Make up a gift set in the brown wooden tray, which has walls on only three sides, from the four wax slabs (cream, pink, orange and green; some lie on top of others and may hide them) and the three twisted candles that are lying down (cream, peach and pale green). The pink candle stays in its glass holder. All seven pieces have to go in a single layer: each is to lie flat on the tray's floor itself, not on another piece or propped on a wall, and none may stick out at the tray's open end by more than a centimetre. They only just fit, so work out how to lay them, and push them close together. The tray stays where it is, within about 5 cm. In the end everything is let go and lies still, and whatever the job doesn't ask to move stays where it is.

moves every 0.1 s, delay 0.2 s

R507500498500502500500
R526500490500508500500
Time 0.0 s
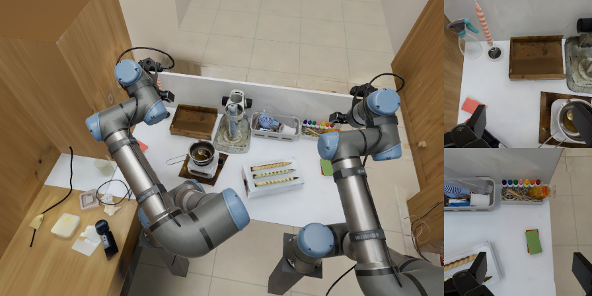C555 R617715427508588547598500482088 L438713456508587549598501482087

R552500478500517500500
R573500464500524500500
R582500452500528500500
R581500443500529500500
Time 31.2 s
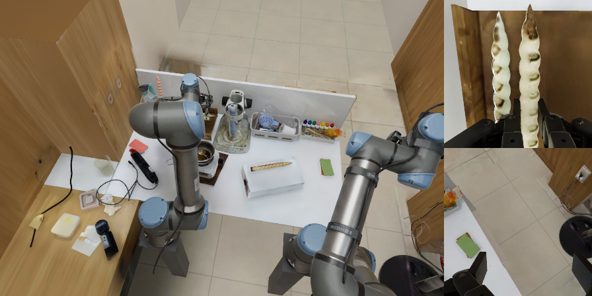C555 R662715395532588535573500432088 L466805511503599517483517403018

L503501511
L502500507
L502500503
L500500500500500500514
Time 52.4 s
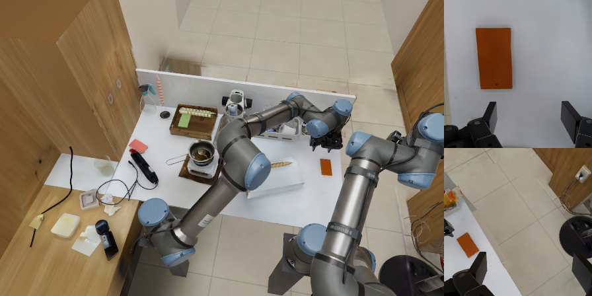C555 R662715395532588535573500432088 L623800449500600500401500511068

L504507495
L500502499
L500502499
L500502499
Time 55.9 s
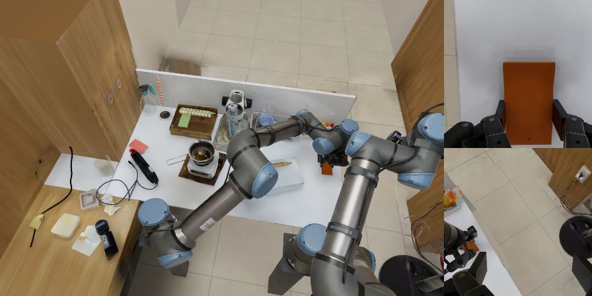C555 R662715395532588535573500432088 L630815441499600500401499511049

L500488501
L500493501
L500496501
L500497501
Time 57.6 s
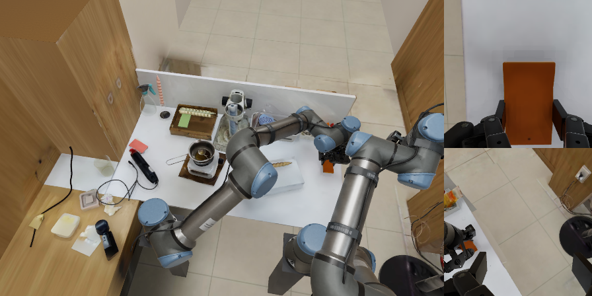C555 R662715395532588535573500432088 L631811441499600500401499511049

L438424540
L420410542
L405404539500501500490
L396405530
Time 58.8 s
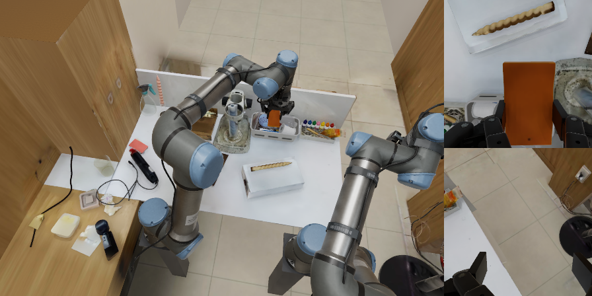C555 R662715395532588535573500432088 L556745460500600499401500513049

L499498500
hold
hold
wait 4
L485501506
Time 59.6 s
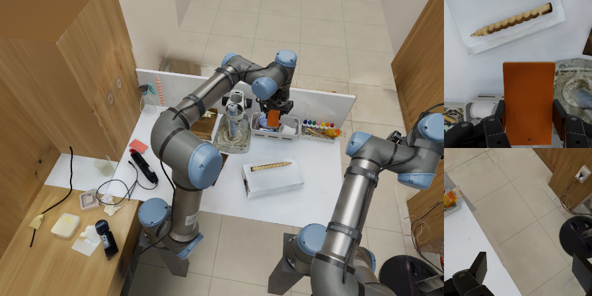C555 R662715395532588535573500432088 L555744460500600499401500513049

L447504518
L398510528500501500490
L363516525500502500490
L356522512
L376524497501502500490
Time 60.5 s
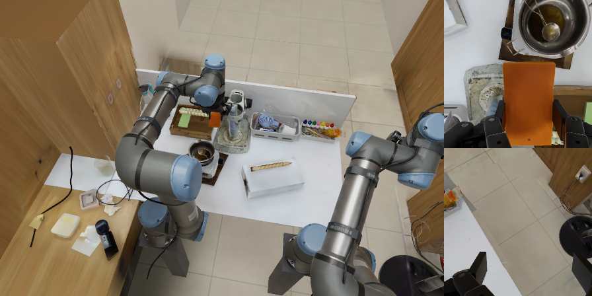C555 R662715395532588535573500432088 L492754466500600499401500515049

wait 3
L496508511
L486532538
L468564569
L451592586500501500490
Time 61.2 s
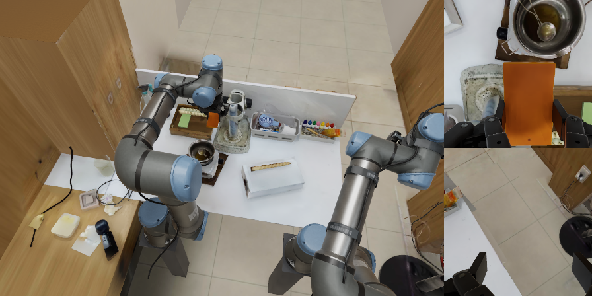C555 R662715395532588535573500432088 L490756468500600500401500515049

L440603583
L441596565499502500490
L457568540
L479533517
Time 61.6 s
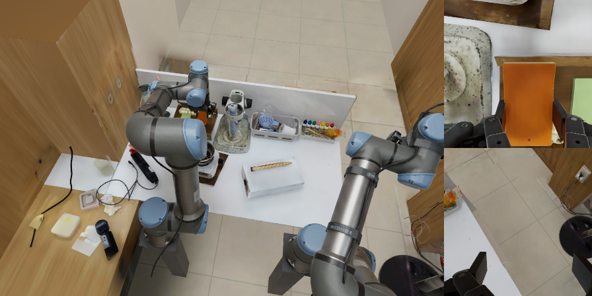C555 R662715395532588535573500432088 L473787496500600500401500517049

L495508505
hold
hold
hold
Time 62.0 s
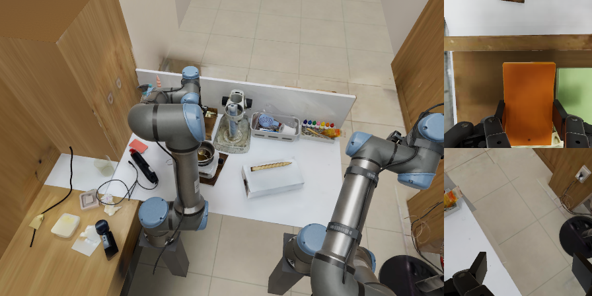C555 R662715395532588535573500432088 L465799503500600499402500517049

hold
L500506500
L500510500
L500514500
L500514500
L500515500
L500514500
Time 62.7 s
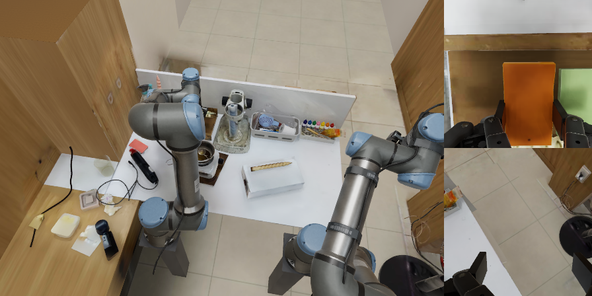C555 R662715395532588535573500432088 L465802503500600499402500517049

L499512500
L499509501
L496506502
L495503504
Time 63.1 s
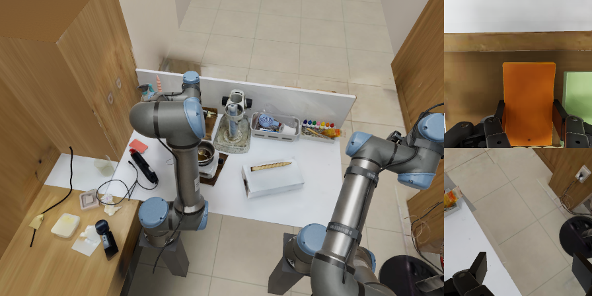C555 R662715395532588535573500432088 L465807504500600499402500517049

L494501505
L494501506
L493501505
L493501506
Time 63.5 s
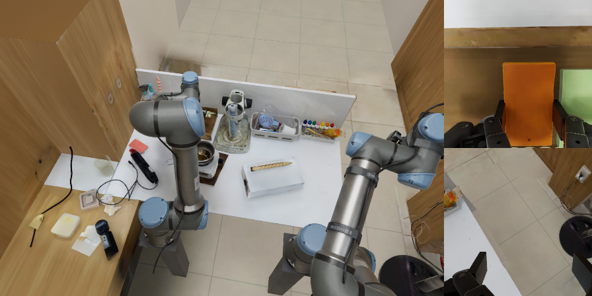C555 R662715395532588535573500432088 L464808505500600499402500517049

L493500506
L493500506
L495500503
L498500501
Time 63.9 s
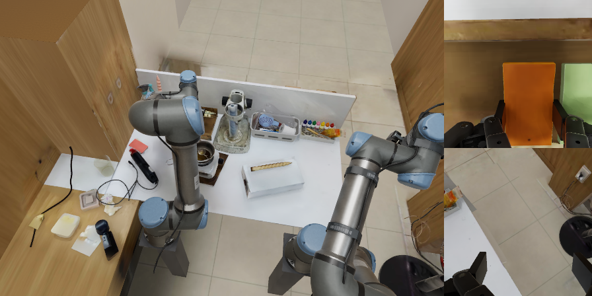C555 R662715395532588535573500432088 L462808507500600499402500517049

L500500500500500500514
L500500500500500500505
L500500500500500500505
hold
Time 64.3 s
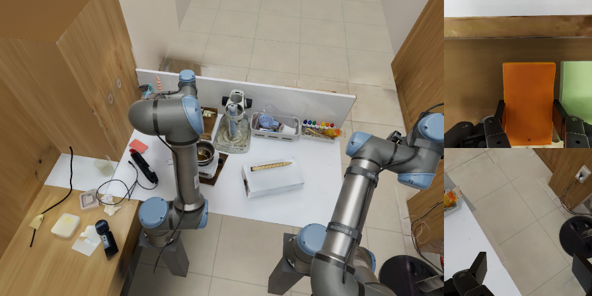C555 R662715395532588535573500432088 L460808507500600499402500517050

L500495500
L500490500
L500486500501500500507
L500485500501500500507
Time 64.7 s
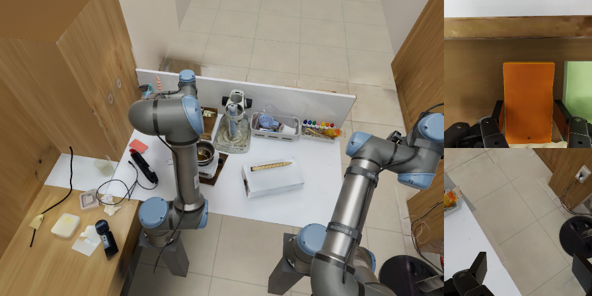C555 R662715395532588535573500432088 L460808507500600499402500517054

L500485500501500500514
L500485500500500500508
L500489501500500500507
L500494501
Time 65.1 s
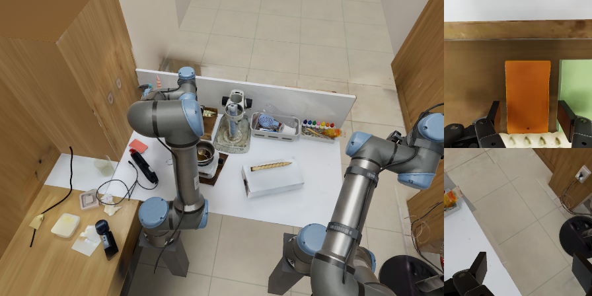C555 R662715395532588535573500432088 L460803507500600500402500517064

hold
hold
hold
L484492495501494500500
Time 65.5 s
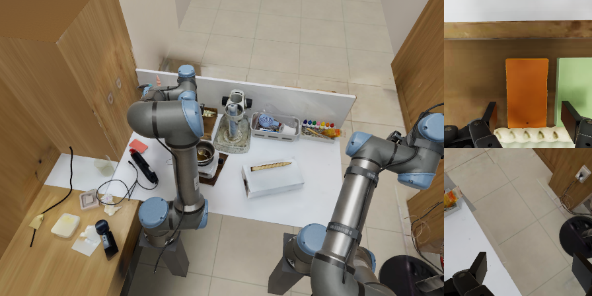C555 R662715395532588535573500432088 L460801507500600499402500517068

L445474480502479501500
L402456456503461501500
L383449435504449502500
L396457428504451502500
L431473443503464502500
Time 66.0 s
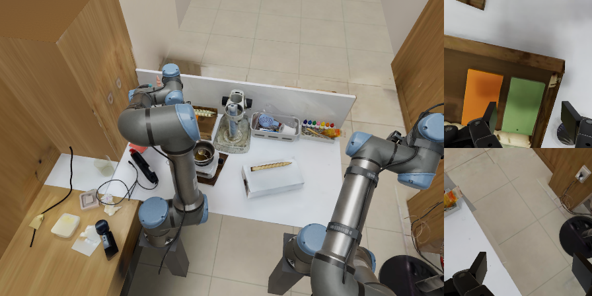C555 R662715395532588535573500432088 L438791498499600502401499487068

L468488471501483500500
L493498492500495500500
hold
hold
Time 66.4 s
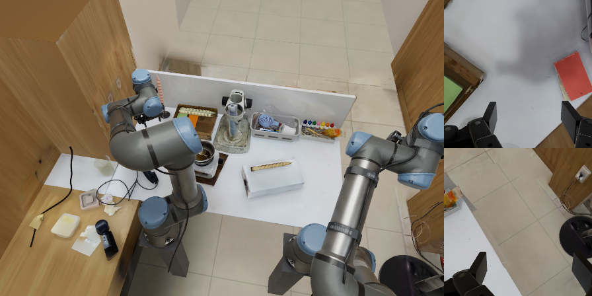C555 R662715395532588535573500432088 L415781481496600504414499449068

hold
hold
L492508498500496500500
L472524495501486500500
L448543487503474501500
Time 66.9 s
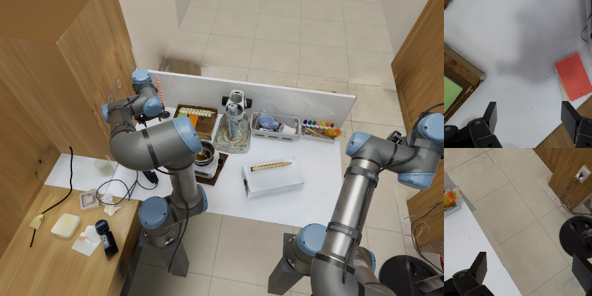C555 R662715395532588535573500432088 L415781481496600504414498449068

L435554479503467502500
L440551474503467502500
L458536479502476501500
L480517489501488500500
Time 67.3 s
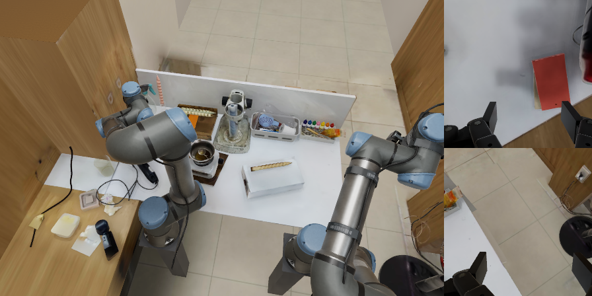C555 R662715395532588535573500432088 L398796476493600505434499425068

L495504497
hold
hold
hold
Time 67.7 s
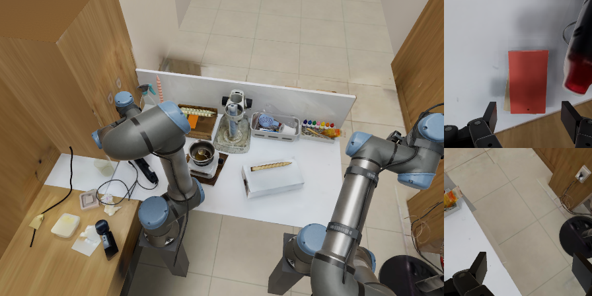C555 R662715395532588535573500432088 L390803471491599505446500416068

L499502499500500500492
L499505499500500500492
L498509499500500500492
L498512500
L498513500
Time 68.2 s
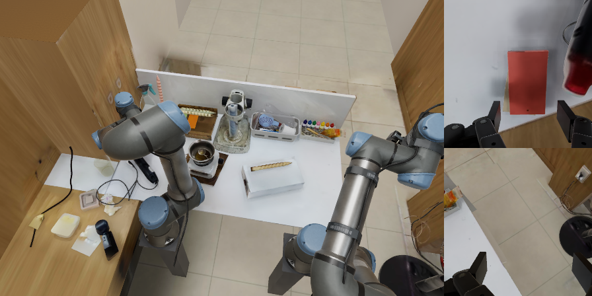C555 R662715395532588535573500432088 L390804471491599505446500416060

L499513501
L499513500
L499513501
L499508500
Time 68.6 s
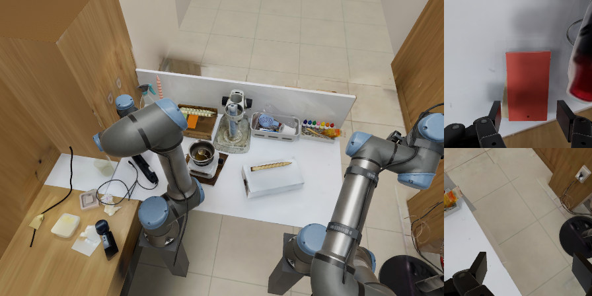C555 R662715395532588535573500432088 L390808472491599505446500416060

L499507500
L499508500
L499507500
L499506500
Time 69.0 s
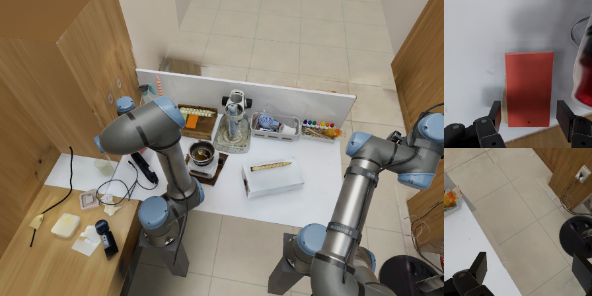C555 R662715395532588535573500432088 L390811472491599505446500416060

L499505500
L500506500
L500504500
hold
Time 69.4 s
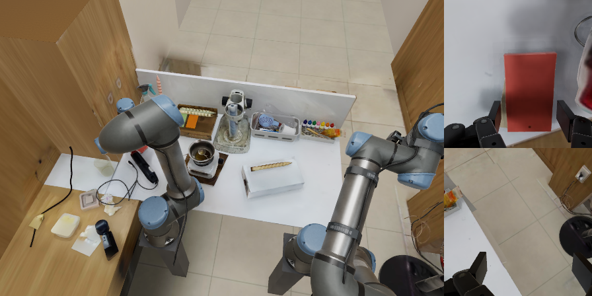C555 R662715395532588535573500432088 L389813472491599505446500416060

hold
L500500500500500500460
L500500500500500500460
L500500500500500500460
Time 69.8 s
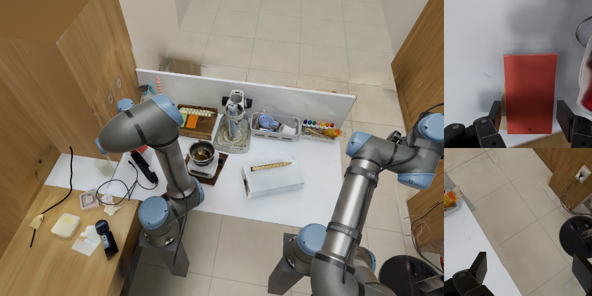C555 R662715395532588535573500432088 L389814472491600505446500416060

L500500500500500500460
L500500500500500500460
L500500500500500500460
L500496499
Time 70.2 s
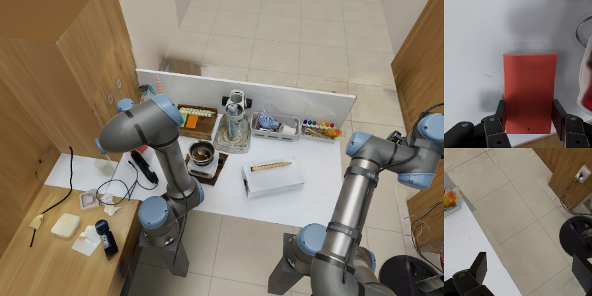C555 R662715395532588535573500432088 L389814472491600505446500416048

L500491499
L501487499
L500486500
L500487500
L500487500
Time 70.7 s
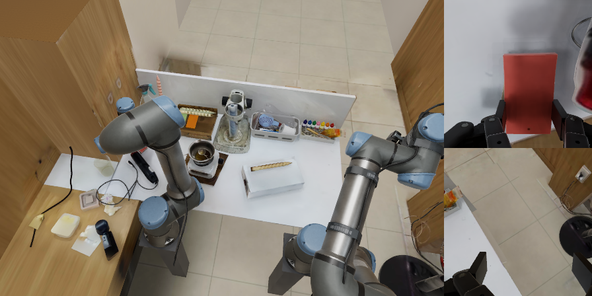C555 R662715395532588535573500432088 L390811471492600505446500416048

L500491500
L500495500
hold
hold
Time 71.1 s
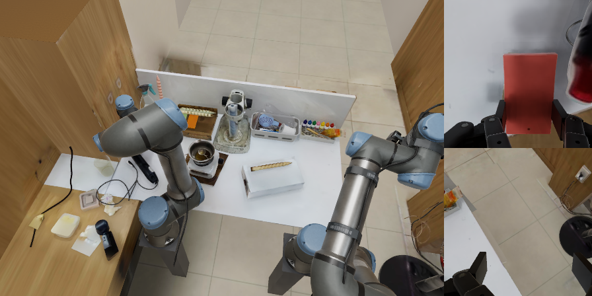C555 R662715395532588535573500432088 L390808471492600505446500416048

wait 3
L510497506500505500490
L538491519500517500490
L572483532500533500490
L596477535500542500490
L596477528500541500490
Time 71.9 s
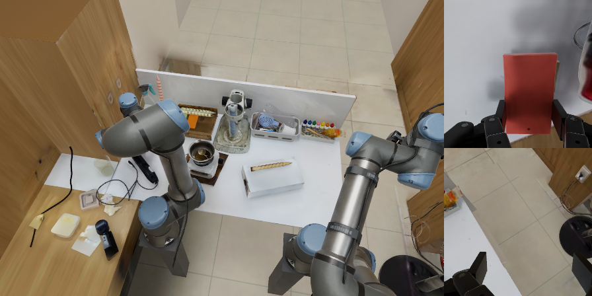C555 R662715395532588535573500432088 L394806473492600505441500419048

L572483517500530499490
L535492507500515499490
L509498501500504500490
hold
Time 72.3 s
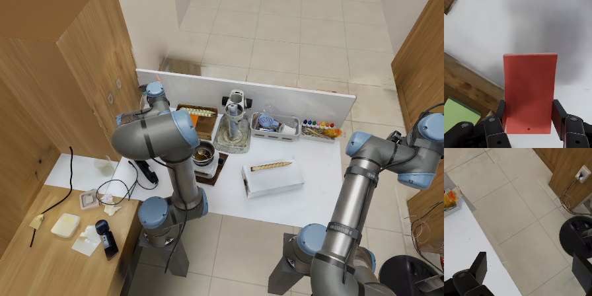C555 R662715395532588535573500432088 L427798484496600509409500458048

hold
hold
hold
L512500508500505500490
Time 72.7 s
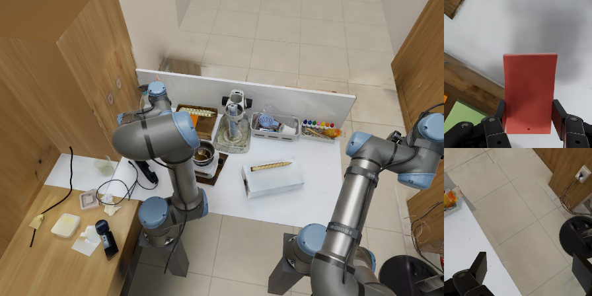C555 R662715395532588535573500432088 L428798484496600509408500460048

L543499526500518500490
L585499545500533500490
L617502550500542500490
L621504540500541500490
L592505524500530500490
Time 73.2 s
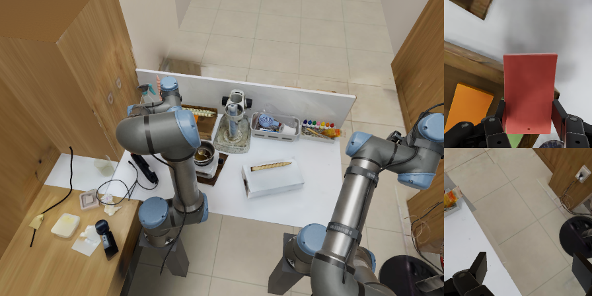C555 R662715395532588535573500432088 L447797495498599510401500485048

L546504509500514500490
L512502502500503500490
hold
hold
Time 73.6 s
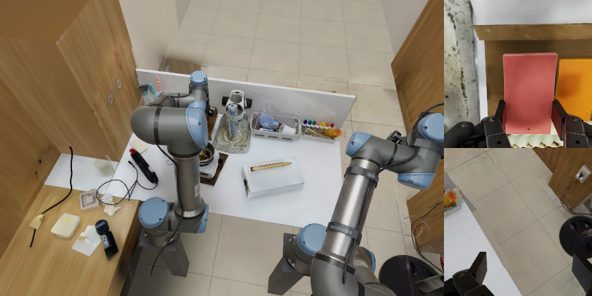C555 R662715395532588535573500432088 L476798503502599511401500517048

hold
L499505501
L499510501
L499514501
L499515500
L499515500
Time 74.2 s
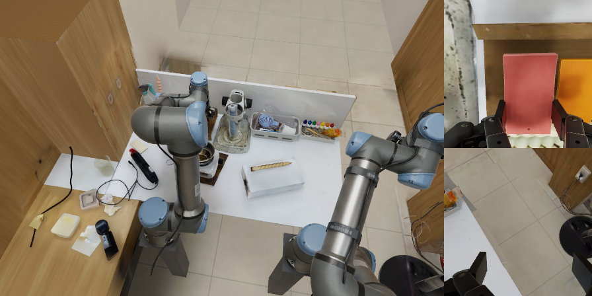C555 R662715395532588535573500432088 L476800504501599511401500517048

L499515500
L499512500
L498510501
L496506504
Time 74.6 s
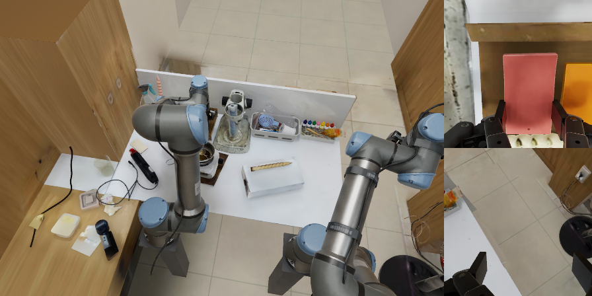C555 R662715395532588535573500432088 L476805504501599511401500517048

L494505507
L493502509
L493501509
L494501507
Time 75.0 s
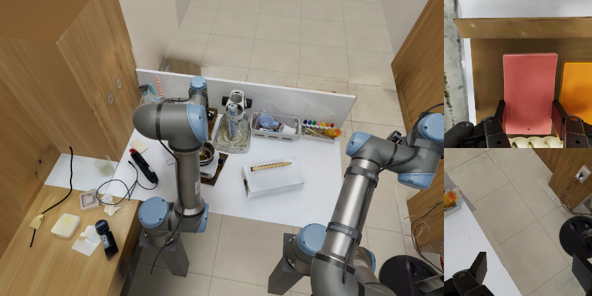C555 R662715395532588535573500432088 L475807505501599511401500517048

L496501504
L499501501
L500501500499500500514
L500501500499500500505
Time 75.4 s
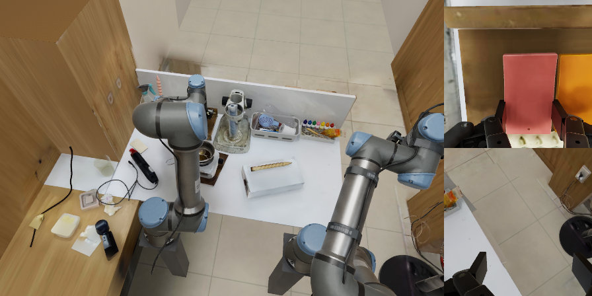C555 R662715395532588535573500432088 L473807507501599511401500517048

L500501500500500500505
hold
L500496500
L500490500
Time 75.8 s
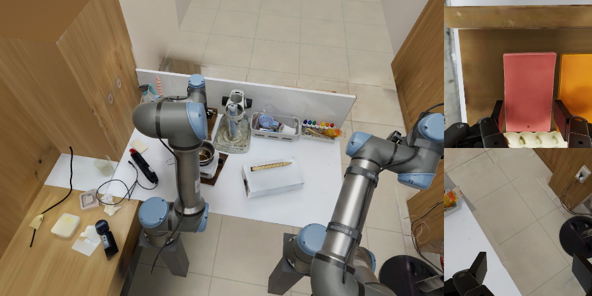C555 R662715395532588535573500432088 L473807507501599510401500517054

L500486500
L500485501
L500485500500500500506
L500485500500500500506
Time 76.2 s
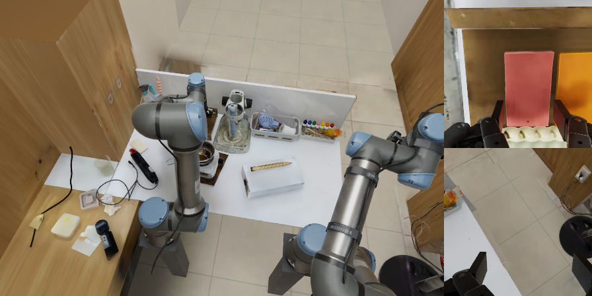C555 R662715395532588535573500432088 L473804507501599510401500517053

L500490500500500500506
L500495501
hold
hold
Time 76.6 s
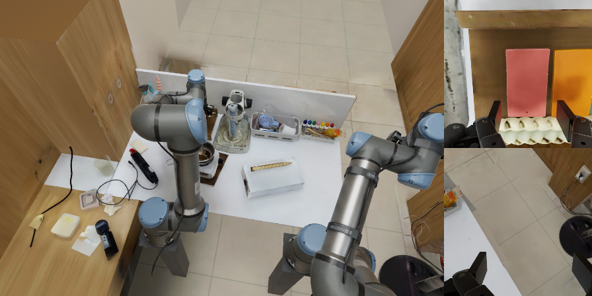C555 R662715395532588535573500432088 L473800507501599510401500517059

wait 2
L473496492500493500500
L418490471500477500500
L374487445500462500500
L408491456500472500500
L443496465500481500500
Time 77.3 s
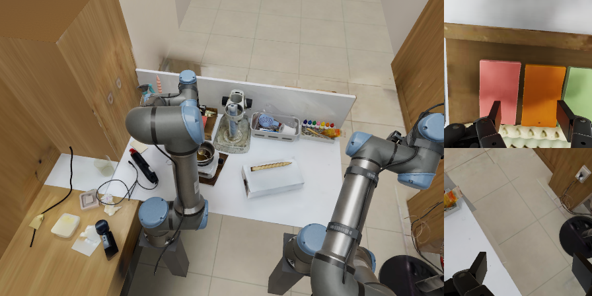C555 R662715395532588535573500432088 L463798504500599510400500508059

L480499487500493500500
L484500489500494500500
hold
hold
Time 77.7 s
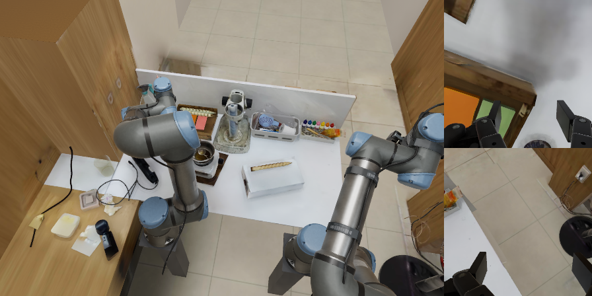C555 R662715395532588535573500432088 L435796490497599510403500477059

hold
L486503498500495500500
L450509489500482500500
L408516474500466499500
L386520459500456499500
L394518453500457500500
